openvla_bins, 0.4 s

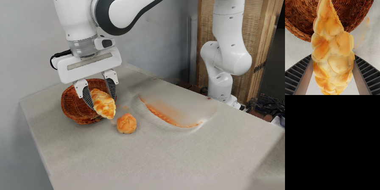R -145 30 655, 13 83 54, 86 -37 35, 68. Camera 473, -13 -83 -54

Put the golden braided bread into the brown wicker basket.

83 99 185 126 124 126 179
